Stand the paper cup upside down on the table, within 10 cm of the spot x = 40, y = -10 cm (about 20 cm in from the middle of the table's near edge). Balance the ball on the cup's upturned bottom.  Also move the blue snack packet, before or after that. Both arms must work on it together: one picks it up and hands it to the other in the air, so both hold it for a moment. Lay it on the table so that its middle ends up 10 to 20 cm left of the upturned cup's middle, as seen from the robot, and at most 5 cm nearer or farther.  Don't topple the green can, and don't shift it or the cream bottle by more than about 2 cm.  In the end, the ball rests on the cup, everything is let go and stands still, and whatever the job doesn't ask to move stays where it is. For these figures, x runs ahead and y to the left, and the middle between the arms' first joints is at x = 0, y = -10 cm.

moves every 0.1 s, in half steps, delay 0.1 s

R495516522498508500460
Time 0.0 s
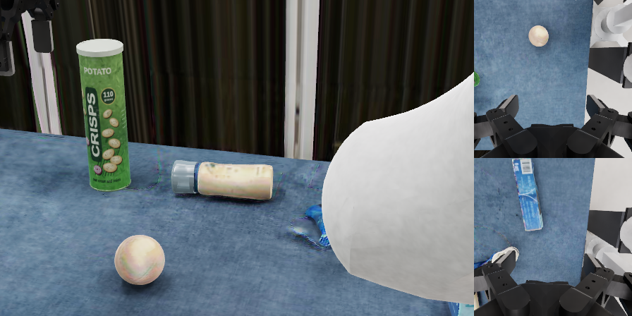C524 R564565428501600498479499402085e538478317 L441564458500600500478500403085e416479342

R489532542496514499460
R485546561495518497460
R486544563495520497470
R488536556496518499479
R488536556496518499488
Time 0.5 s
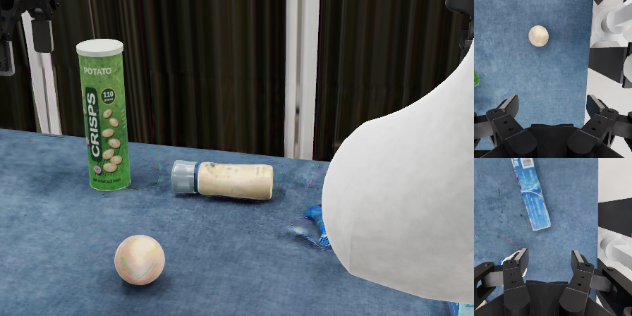C524 R561575440502600494465495407045e540473332 L441564458500600500478500403085e416479342

R485540561496520499500
R485540559496518499500
R485536559496516499500
R488534562496518499500
R487534560496516499500
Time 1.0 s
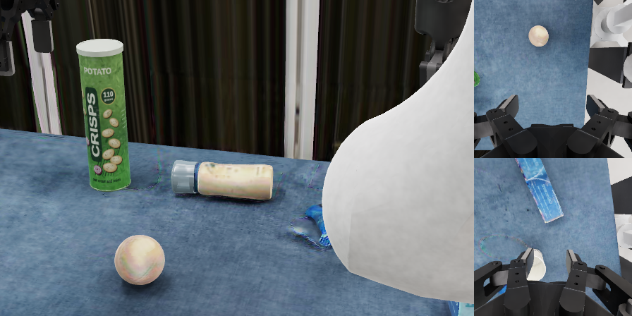C524 R557584455501600490449492414042e543472353 L441564458500600500478500403085e416479342

R488538562495516497500
R487536560495518497500
R485534561495518497500
R487540558496520499500
R489542550495520497500
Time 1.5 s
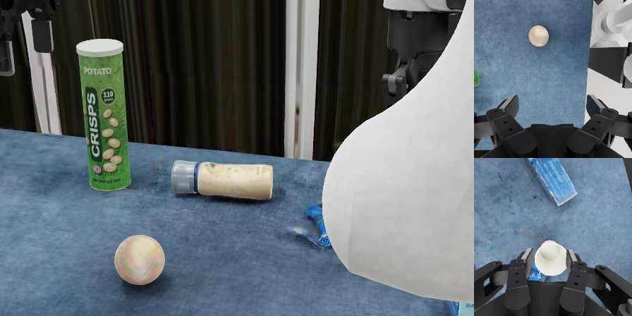C524 R553594470500599486436490424042e547475372 L441564458500600500478500403085e416479342

R489540542495516497500
R491526531498510498500
R494520518498508500500
R498522509498508498500
R495526507498506498500
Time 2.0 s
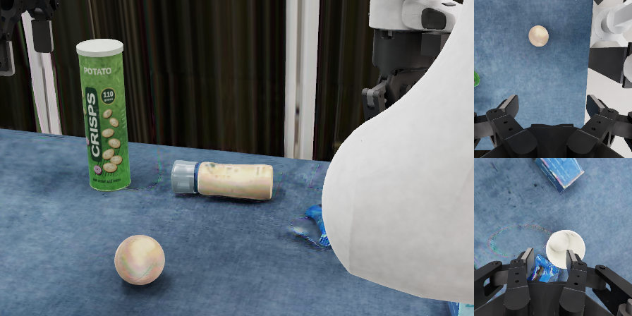C524 R551602476500599483428488432042e549479383 L441564458500600500478500403085e416479342

R496524509500504498500
R497516507500504500500
R501514504500504500500
R499514504500504500500
R497516507498504500500
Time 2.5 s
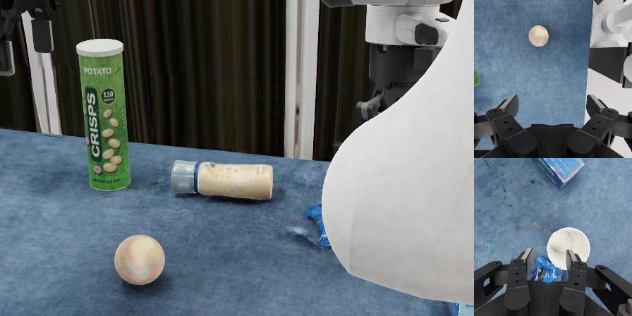C524 R551606477499598483425488434042e550480387 L441564458500600500478500403085e416479342

R495514507
R499508504
hold
hold
hold
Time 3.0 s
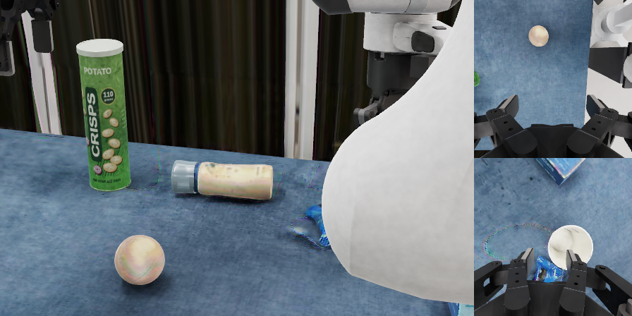C524 R550608478499598482425487435042e550482389 L441564458500600500478500403085e416479342

R499522496
R499540494
R499548494
R502538498
R502522500
R502520498
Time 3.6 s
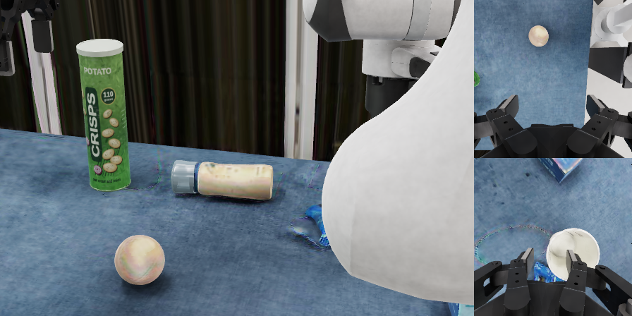C524 R550616476499598482425487435042e551484392 L441564458500600500478500403085e416479342

R500522498
R500520500
R500516502
R502514500
R502516500
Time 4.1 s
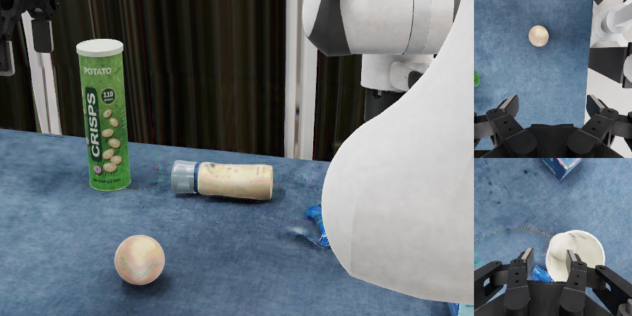C524 R550620476499598482425487435042e551485394 L441564458500600500478500403085e416479342

R502512500502502498460
R500506502502502498460
R500502500500500500461
R500500500500500500470
R500500500500500500479
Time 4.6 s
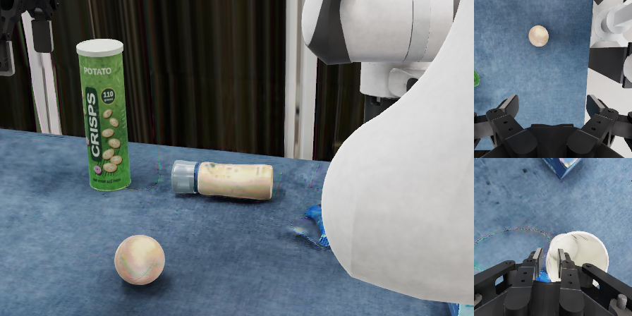C524 R550622476499598482424488436012e551485394 L441564458500600500478500403085e416479342

R500500500500500500489
R500500500500500500495
R500500500500500500495
R500500500500500500495
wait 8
R498470500501500506495 L514510509494498485500
R496440501501502514495 L527518520489496470500
